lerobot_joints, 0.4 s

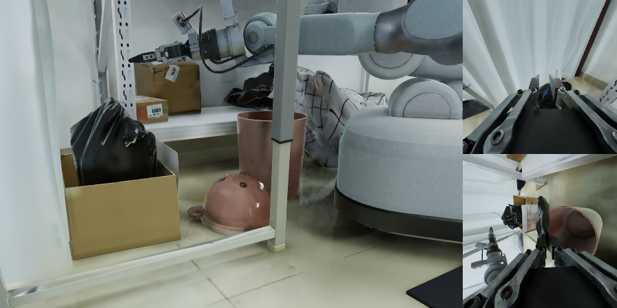R joints -101 27 30 138 131 -15 33, 280 -107 363, 40 60 -69, -36 -59 -72, 8. L joints 87 -63 -24 -121 -27 9 -39, 478 345 413, 93 33 -18, 34 -94 0, 20. Camera -10 1095 415, 32 -92 -24, -94 -33 0
{"right_j1.pos": -101.0, "right_j2.pos": 27.0, "right_j3.pos": 30.2, "right_j4.pos": 138.4, "right_j5.pos": 131.1, "right_j6.pos": -14.9, "right_j7.pos": 33.2, "right_grip.pos": 8, "left_j1.pos": 87.2, "left_j2.pos": -63.4, "left_j3.pos": -23.7, "left_j4.pos": -121.5, "left_j5.pos": -26.8, "left_j6.pos": 9.0, "left_j7.pos": -38.9, "left_grip.pos": 20}

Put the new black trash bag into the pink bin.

{"right_j1.pos": -71.8, "right_j2.pos": 31.2, "right_j3.pos": 9.3, "right_j4.pos": 138.4, "right_j5.pos": 138.0, "right_j6.pos": -19.1, "right_j7.pos": 56.6, "right_grip.pos": 0, "left_j1.pos": 87.2, "left_j2.pos": -63.4, "left_j3.pos": -23.7, "left_j4.pos": -121.5, "left_j5.pos": -26.8, "left_j6.pos": 9.0, "left_j7.pos": -38.9, "left_grip.pos": 19}
